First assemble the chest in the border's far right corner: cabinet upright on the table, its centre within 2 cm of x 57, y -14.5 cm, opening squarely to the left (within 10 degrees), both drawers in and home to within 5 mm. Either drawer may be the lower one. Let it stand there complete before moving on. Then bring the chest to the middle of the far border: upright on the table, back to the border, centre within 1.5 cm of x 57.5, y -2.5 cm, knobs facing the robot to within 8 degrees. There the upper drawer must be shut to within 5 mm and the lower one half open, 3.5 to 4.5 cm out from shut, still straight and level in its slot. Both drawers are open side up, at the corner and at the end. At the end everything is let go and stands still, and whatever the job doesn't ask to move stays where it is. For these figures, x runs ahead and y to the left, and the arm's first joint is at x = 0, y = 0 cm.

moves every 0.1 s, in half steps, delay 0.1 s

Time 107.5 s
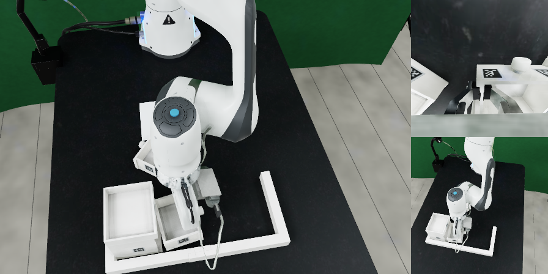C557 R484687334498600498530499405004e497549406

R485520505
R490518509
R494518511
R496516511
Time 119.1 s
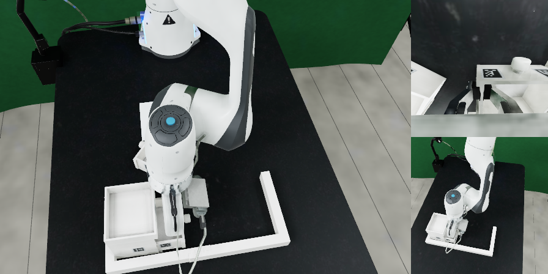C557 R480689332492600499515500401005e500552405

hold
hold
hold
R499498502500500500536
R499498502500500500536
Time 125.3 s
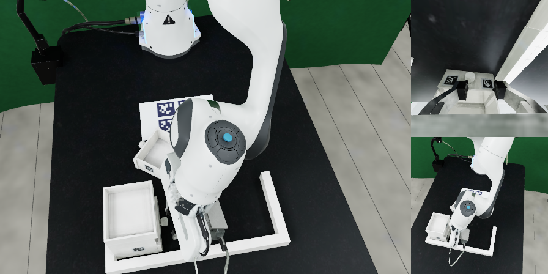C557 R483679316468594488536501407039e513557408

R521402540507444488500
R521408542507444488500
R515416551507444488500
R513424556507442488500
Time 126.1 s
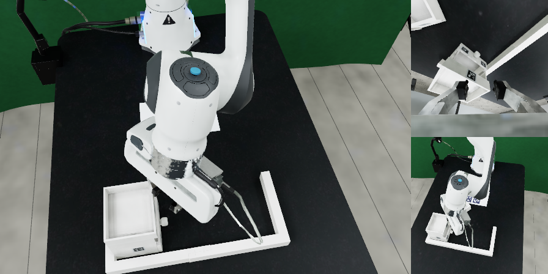C557 R479660321482596480580503441039e495538419

R492478602508442490500
R488484607506442489500
R489486609506440489500
R487486608505440491500
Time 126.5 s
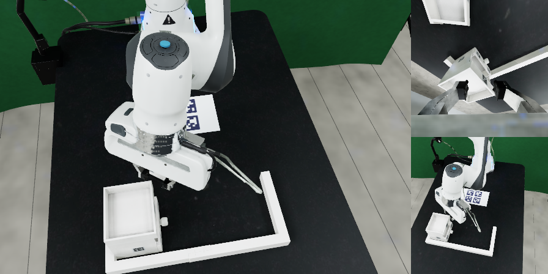C557 R474659332489597479594503466039e485532424

R487486608505442491500
R488486607505442491500
R488486607505442491500
R487486604505442491500
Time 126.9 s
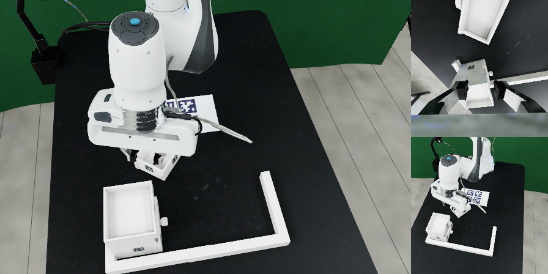C557 R468659343495598481600504495039e477528431

R487488604505444493500
R487488602503444493500
R488490600505444493500
R491492599505444493500
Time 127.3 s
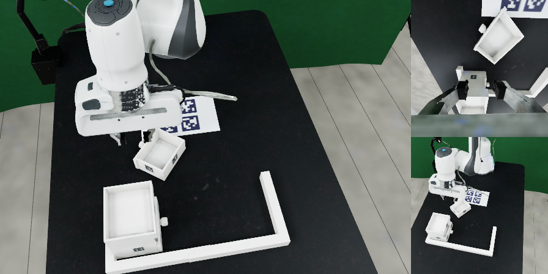C557 R461658355500599483597503523039e472525438

R494500592505444493500
R495508588507444494500
R501522577507444494500
R505534566507444494500
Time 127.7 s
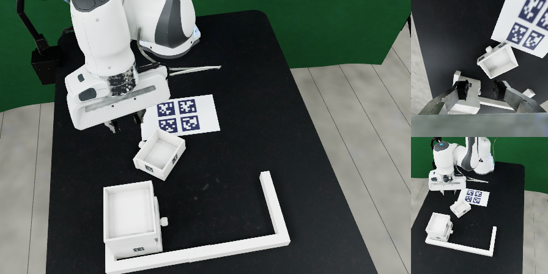C557 R456660364503599486587504550039e469524442

R513548552507444494500
R519560539508442496500
R522552527507458498500
R520554516508464501500
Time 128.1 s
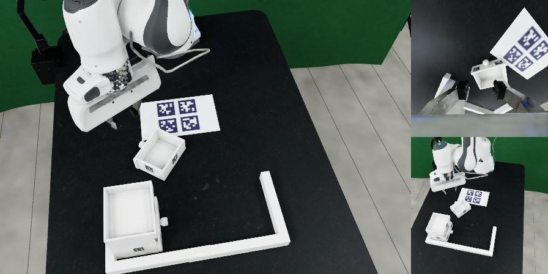C557 R455666371508599489570502571039e471525439

R521552506506468500500
R523550500506470500500
R522548500507474498500
R517536500505482498500
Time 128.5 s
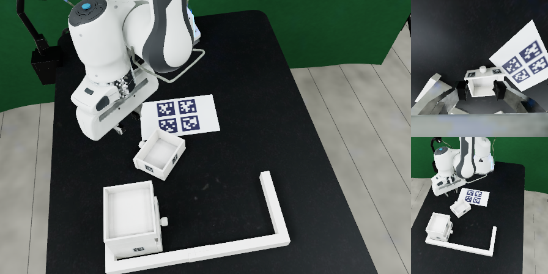C557 R456672371507599492559503581039e475528431

R516532504505486498500
R516526504504488495500
R518524504504488495500
R518524504502488494500
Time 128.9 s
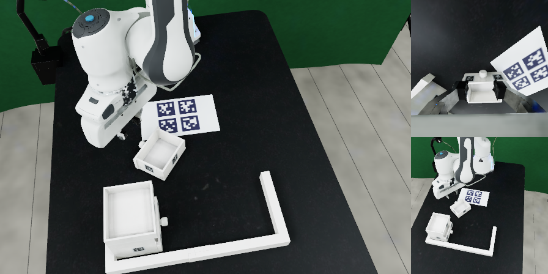C557 R455675371506600494552502585039e477530426

R519526505502488494500
R519524505502488494500
R518518504504492495500
R518512503
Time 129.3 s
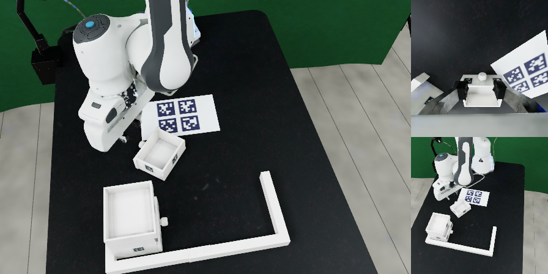C557 R455678371507600494547502588039e478532423

R520508503
R520504503
R521504506
R521504506
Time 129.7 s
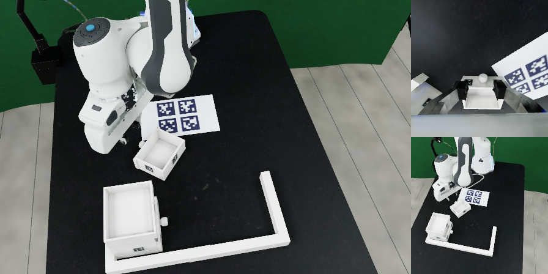C557 R455679371507600495547501588039e478532422

R517502506
R513502505
R507500503
R506498502
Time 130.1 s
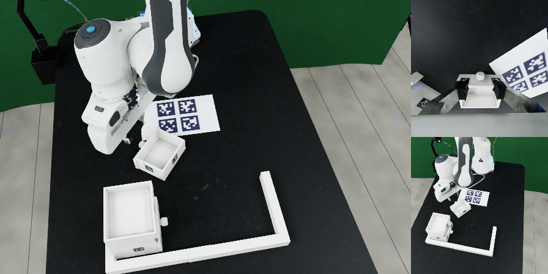C557 R457679371509599496546499589039e478532422

hold
hold
hold
hold
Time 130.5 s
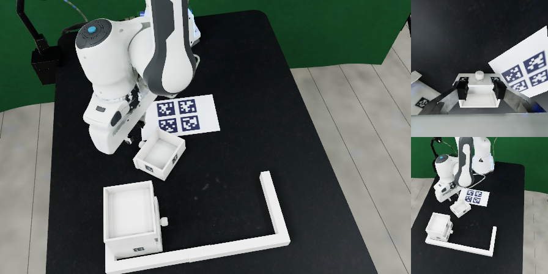C557 R458679371509599496546499589039e478532422

hold
hold
hold
hold
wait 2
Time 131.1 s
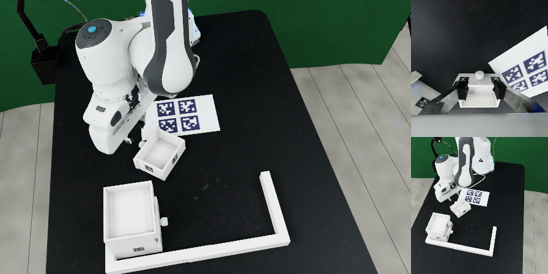C557 R458679371509599496546499589039e478532422

hold
hold
R503510499495502492500
R504522500489502483500
R506536496485500473500
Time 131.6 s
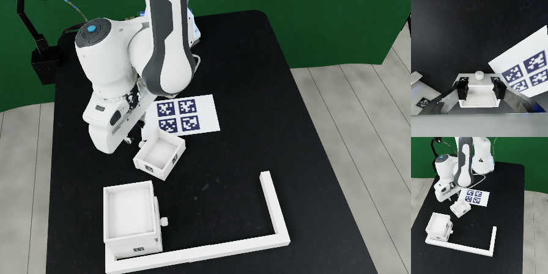C557 R458680372512599494548500588039e478533421

R502546488482498468500
R496542482488496476500
R495544479491496484500
R501544481495496490500
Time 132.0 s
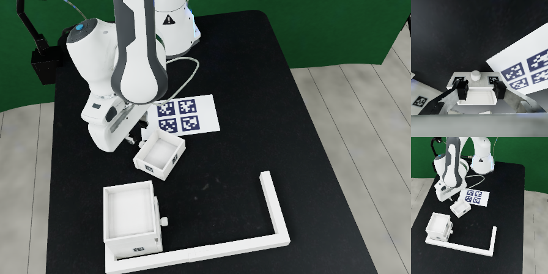C557 R458683373524596487548500588039e475534418

R506544483496498492500
R505538487498498493500
R502538488498498495500
R500536487498498495500
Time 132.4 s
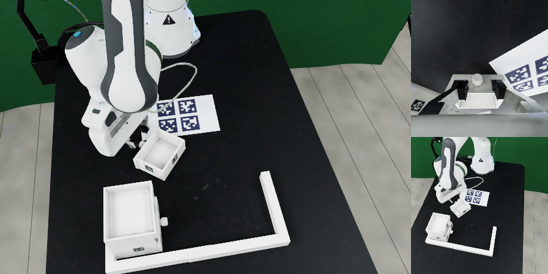C557 R460687372527595485548500588039e474537415

R500536487498498495500
R502538488498498493500
R502534490498498493500
R499528491
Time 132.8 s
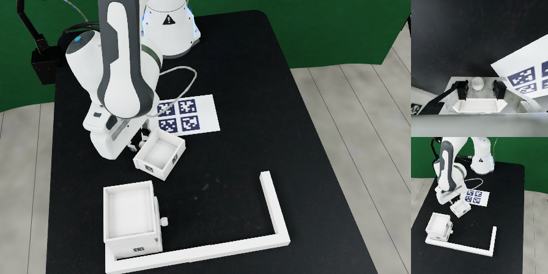C557 R460689371528595484548500588039e474538413

R499524491
R499520491
R499518491
R500516494
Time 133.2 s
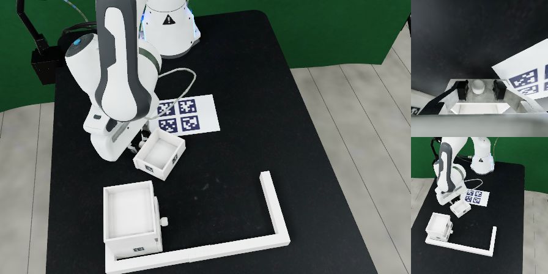C557 R460690371529594484547500588039e473540411

R498516495
R497512497
R499508497
hold
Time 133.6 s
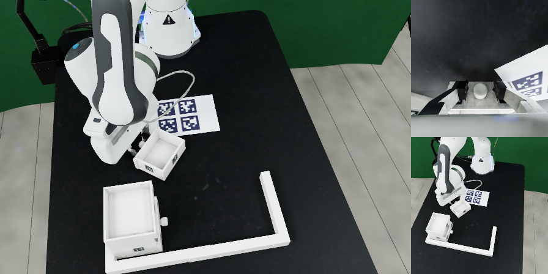C557 R460692370530594484547500588039e472541410

hold
R502496501
R502494501
R499494502
R499496502
R499496502
R499496502
R499496502
R499496502
R499496502
R499496502
R499496502
R499496502
R499496502
R499496502
R501496503
R501498503
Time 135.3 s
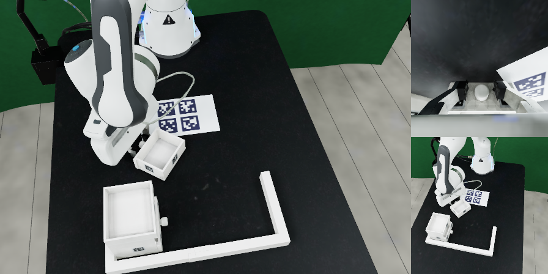C557 R460692370530594484547500588039e472541409

R501498503
hold
hold
hold
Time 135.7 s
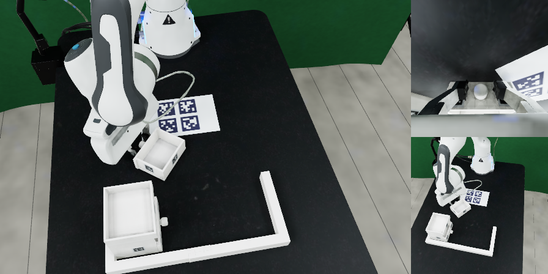C557 R460692370530594484547500588039e472541410

hold
R500500500499500502461
R500500500499500502461
R498500499500500500476
R498500499499500502483
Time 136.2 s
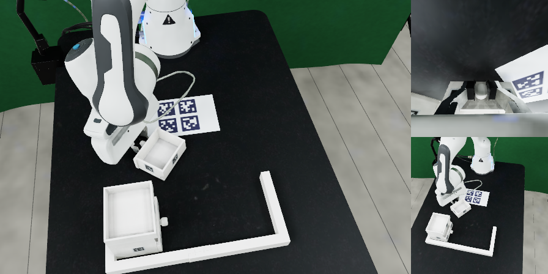C557 R460692370530594484547500588018e472540410

R498500499500500500483
R498500499500500500483
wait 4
R502476501500502500490
R504452500
R522446498502520501490
R544448497502536501490
R561462497502546501490
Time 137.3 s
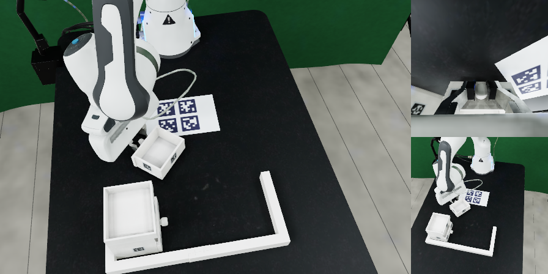C557 R461687369528594481553501585018e473538413

R573476498502552501490
R575488494503554499490
R570494490504556500490
R565494480504556500490
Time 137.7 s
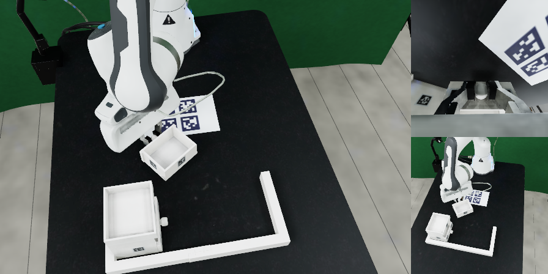C557 R471684370522594475573501568018e478535417

R562494470502558501490
R561496463502558501490
R560498460502558501490
R557502457504558500490
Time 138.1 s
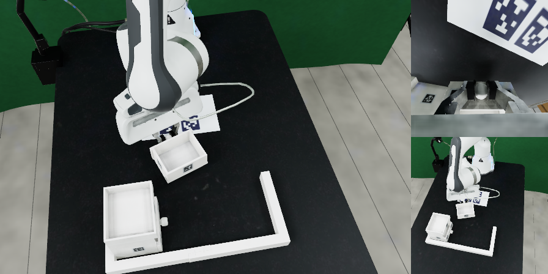C557 R480681367515594470589501545018e483536418

R554506454504558501490
R549510448504558501490
R547512447504558501490
R548514445506558502490
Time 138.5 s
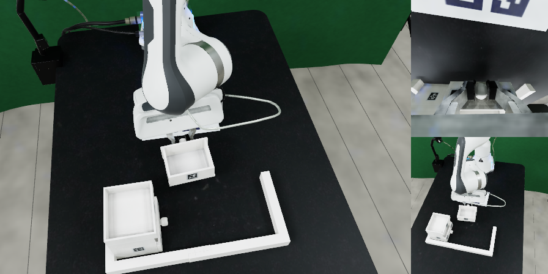C557 R488679363507594467598499518018e490537417

R546514445505558504490
R545514442505558504490e581554471
R545514442505558504490
R547516443505558504490
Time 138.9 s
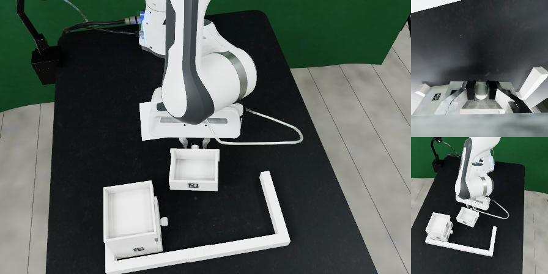C557 R496677357499595468599498490018e498541416

R546516440502558505490
R542516439502558505490
R538516437502558505490
R538516437502560505490e535570447
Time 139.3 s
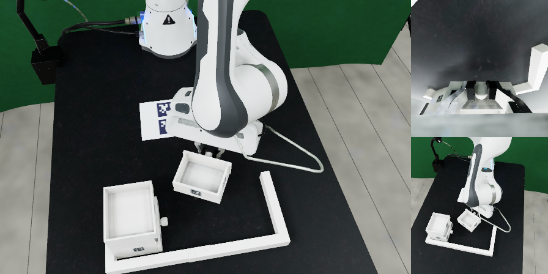C557 R504675351491595471593498463018e505546414

R538516437502560505490e525574443
R541516436502560505490
R543518435503560503490
R533520433503560503490
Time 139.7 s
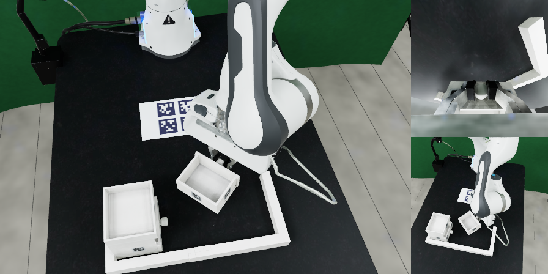C557 R510673345482595476579499438018e509552410

R522524436495556496490
R510528450495542496490
R500526466497526501490
R498526482501514503490
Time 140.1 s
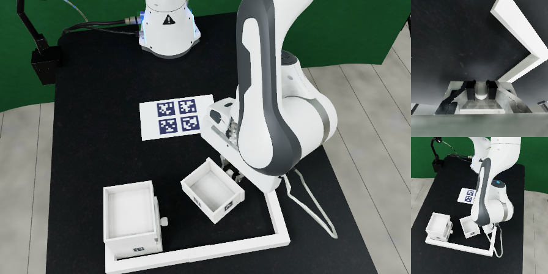C557 R513673339481595477564495424018e511558406

R498524489500510504490
R496522492500508504490
R495522492502506505490
R496518494502504505490
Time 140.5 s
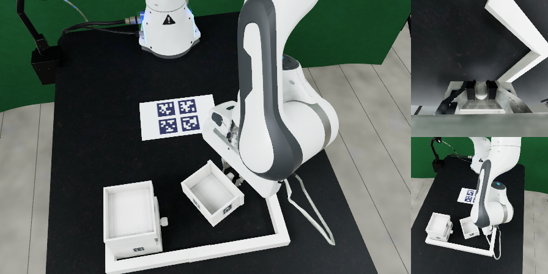C557 R514675338480595477562494422018e512560405

R494514498
R495506502
R496500505
R497494507
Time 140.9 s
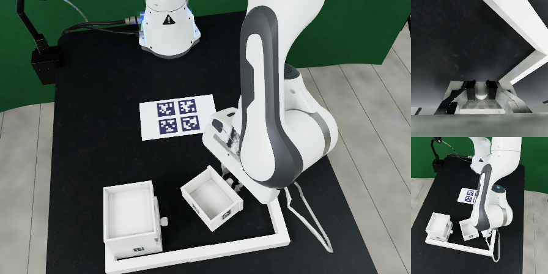C557 R513677336479595477562495422018e513562404

R496490509
R496490511
R496492511
R496494511
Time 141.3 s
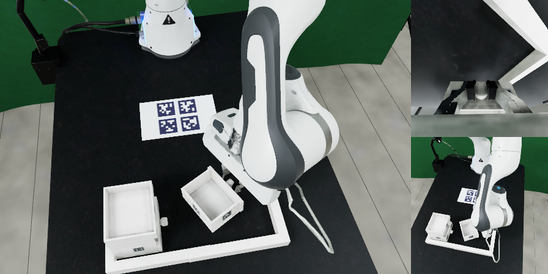C557 R514677336479595477562495422018e513563404

R496494511
R496494511
R496494509
R496494509
R497494507
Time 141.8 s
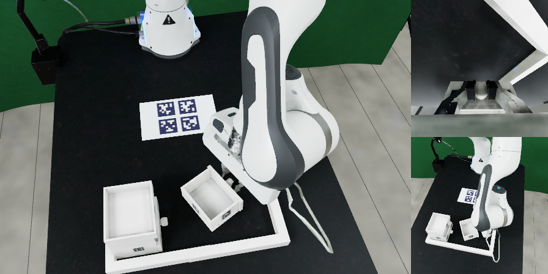C557 R513677337478595477562495421018e513563404

R497494507
R497496507
R497496507
R498498506
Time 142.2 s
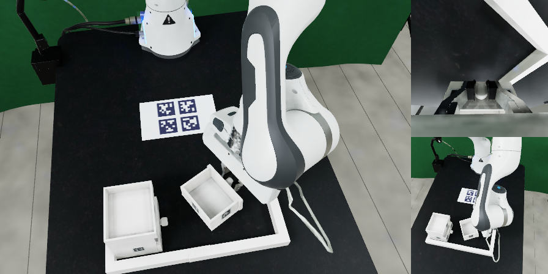C557 R513676337478595478561496421018e513562404

R498500506
hold
hold
hold
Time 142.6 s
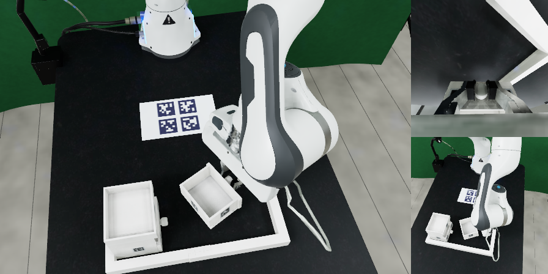C557 R513676338478595478561496421018e513562405

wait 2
Re500500500
R497504497496502500490e507498505
R491506495489502502490e516496514
R486508493480504503490e529494526
R483508483469502503490e541492539
R488506470460498500490e551488551
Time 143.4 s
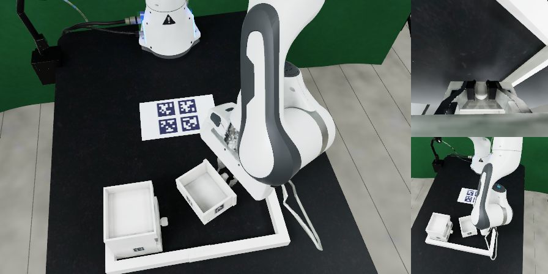C557 R509676341472594479555498417018e516562407

R498504454452492493490e556486562
R510502444446486484490e559482571
R515496442445482475490e556478579
R525488445450480468490e553476586
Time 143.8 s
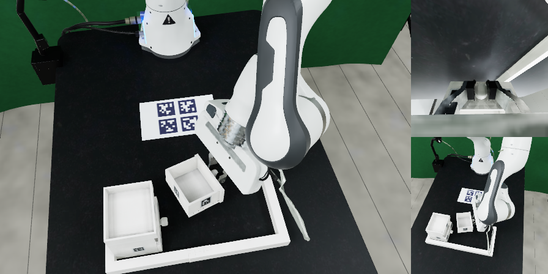C557 R504675340467588465551485415018e523560415

R533482452456478464490e548474588
R544480463462476458490e542472593
R559482479473476452490e539472596
R567484493483476449490e530472592
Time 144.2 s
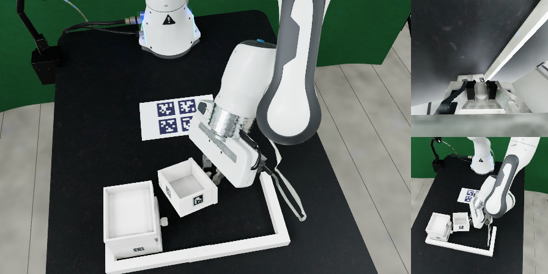C557 R502670337474581447548464420018e530558426

R570486501491476450490e522472585
R570490507497476450490e512472575
R569496509502476454490e506474564
R568500506505476457490e503478550
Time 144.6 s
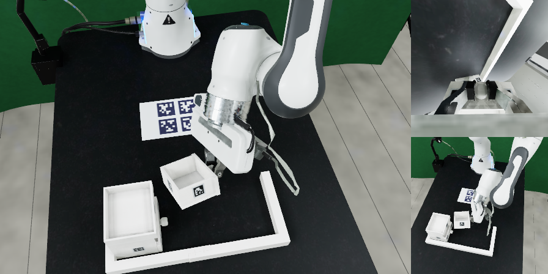C557 R504666339485580442542452423018e534555437

R568506502507476464490e499482536
R566510495507476470490e497486520
R566512490507476475490
R565512486506474479490
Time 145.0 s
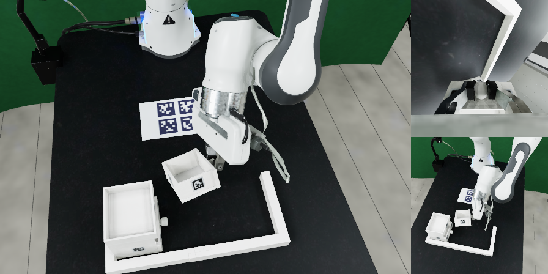C557 R504665341489581442538449423018e534554442

R564512483506474479490
R565512481506472479490
R565512481506472479490
R559510484505476481490
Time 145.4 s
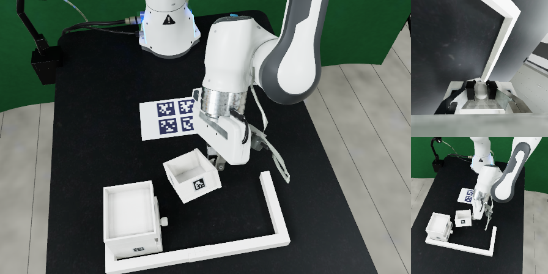C557 R506665341493581442539449423018e534553442

R551510489504480484490
R541510494505484487490
R531510497504488489490
R520510499503494493490
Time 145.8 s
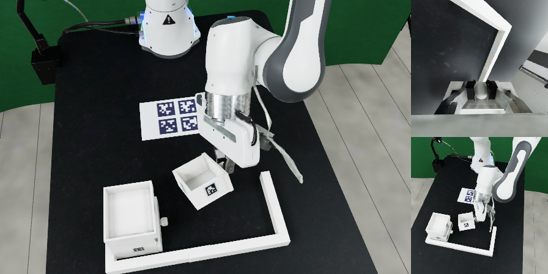C557 R511666339501582443542448426018e534552442

R511508500
R504506500
R500504500
hold
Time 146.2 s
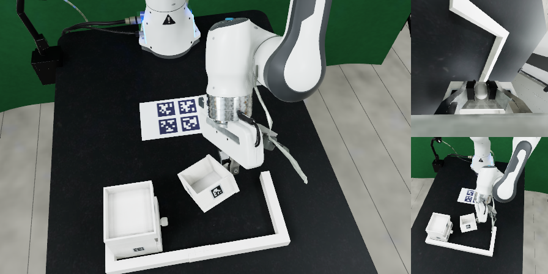C557 R512666339504583444542448426018e533552442

hold
Re501502498
R501504496e501502496
R502504494503500499490e498502493
R502504488505498498490e498502489
R504506484509498499490e495500485
R503506480511498498490e492500480
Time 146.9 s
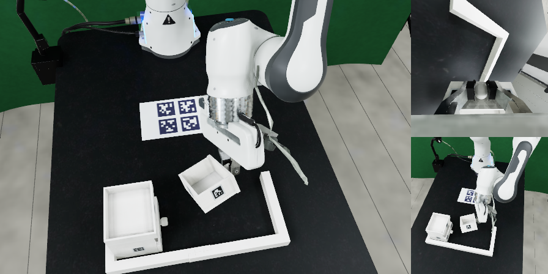C557 R513666339505584445542449425018e533552442

R504508478512500496490e490500475
R505508474515500495490e487498472
R509508471517500496490e485496467
R511508470517502496490e481496465
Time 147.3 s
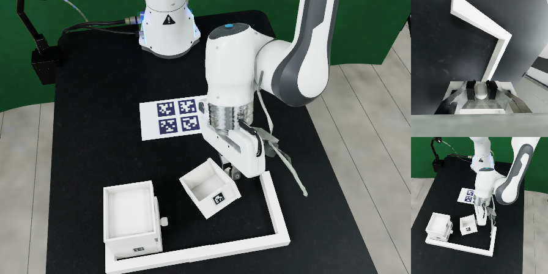C557 R513668337505588453543455422018e533552440

R513510471518502496490e480494463
R513510471520504497490e478494462
R512512473522504500490e476494461
R510512474521506501490e476494461
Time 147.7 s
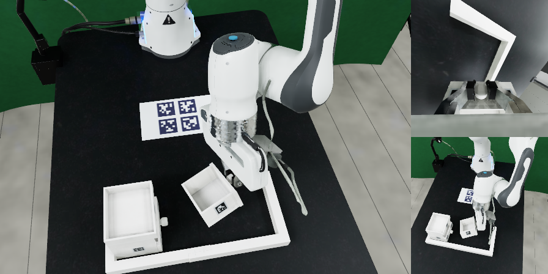C557 R515670334505593462542464417018e530552436

R508514478521506501490e474494462
R507514481522508504490e474494462
R504514482521508506490e473494464
R501514485521510508490e473494464
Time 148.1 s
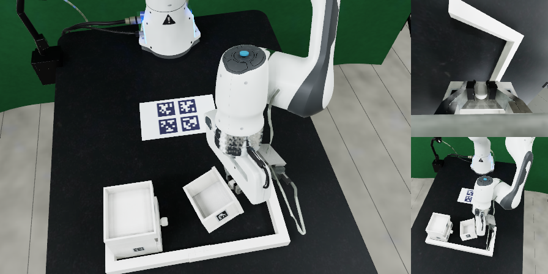C557 R515672332500596473541476412018e528551431

R499512487518510509490e472494466
R496512488517510511490e474496467
R493512489517512511490e473496469
R491510490515512512490e473496469
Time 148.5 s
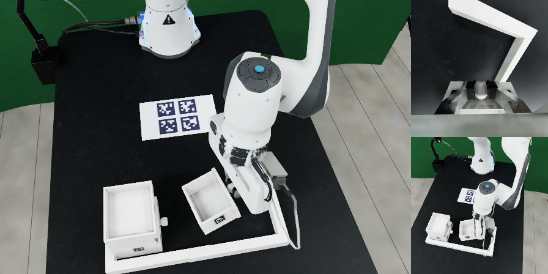C557 R514674332491598482539487409018e524550428

R488510491512512513490e474496471
R486508491510512514490e474496471
R486506493510510514490e478498475
R486506493508510514490e479498477
